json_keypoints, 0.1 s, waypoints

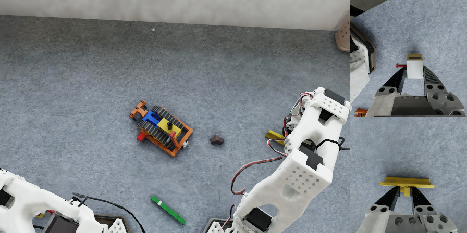R 205 -244 31, 0 -1 -100, 45 89 -1, 9. L 50 238 44, 0 -1 -100, 30 96 -1, 25. Camera -2 0 553, 41 -1 -91, 3 -100 3
{"right": {"points": [205.0, -243.2, 150.6, 198.0, -257.2, 30.7, 211.1, -230.9, 30.5]}, "left": {"points": [49.7, 238.7, 163.9, 56.5, 259.6, 43.8, 43.1, 216.4, 44.0]}}

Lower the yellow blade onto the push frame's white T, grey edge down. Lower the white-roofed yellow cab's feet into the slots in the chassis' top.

{"right": {"points": [205.1, -245.4, 155.8, 199.3, -254.7, 35.9, 208.3, -236.9, 35.8]}, "left": {"points": [50.4, 239.6, 168.7, 53.4, 248.3, 48.7, 47.4, 229.2, 48.8]}}
